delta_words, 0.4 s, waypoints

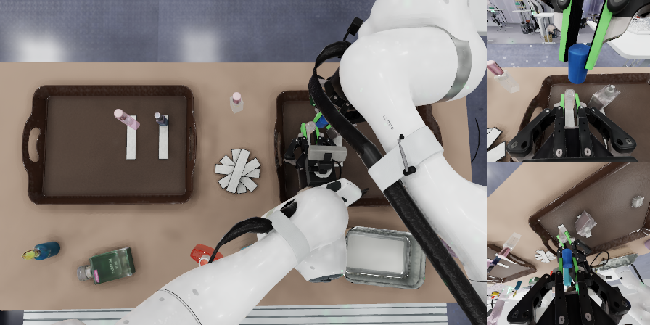R 186 701 163, -17 94 -29, 87 0 -49, 24. L 177 810 160, 0 41 91, 100 0 0, 25. Camera 854, 3 99 10, 100 -3 0

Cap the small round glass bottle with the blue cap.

R left 10 down 3 away 4 tipaway 0 close 24 L right 0 tipaway 0 close 24
